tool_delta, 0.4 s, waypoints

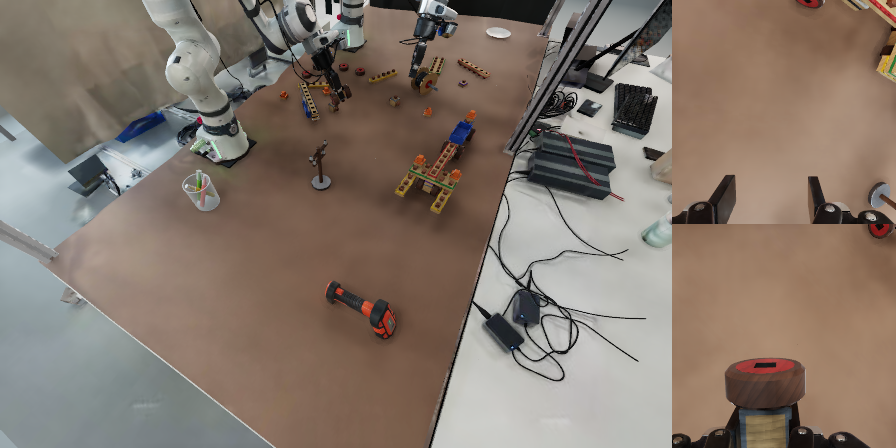R 7 628 1052, 45 84 -29, 24 -43 -87, 32. L 275 545 1040, -21 88 -43, -15 -46 -88, 53. Camera 765, -1 83 56, 100 2 0

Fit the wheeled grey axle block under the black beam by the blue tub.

R425412447543467506469 L492468506522502556499
